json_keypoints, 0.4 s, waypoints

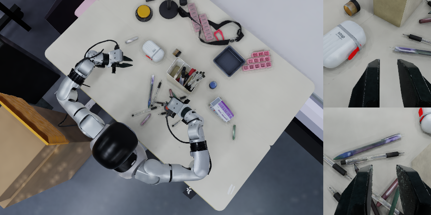R 279 -15 132, 3 82 -57, 98 7 16, 22. L 299 226 133, 55 -66 -51, -77 -64 1, 16. Camera 138 -98 1328, 8 8 -99, 63 -77 -1
{"right": {"points": [274.7, -113.3, 200.2, 258.1, -16.1, 128.7, 299.1, -13.0, 135.6]}, "left": {"points": [233.6, 305.4, 194.4, 285.5, 214.2, 133.4, 313.3, 237.4, 133.2]}}

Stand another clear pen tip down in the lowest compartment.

{"right": {"points": [230.5, -39.7, 196.1, 192.4, 18.6, 96.1, 229.7, 39.1, 103.1]}, "left": {"points": [233.7, 305.5, 194.4, 285.8, 214.5, 133.4, 313.4, 237.5, 133.2]}}
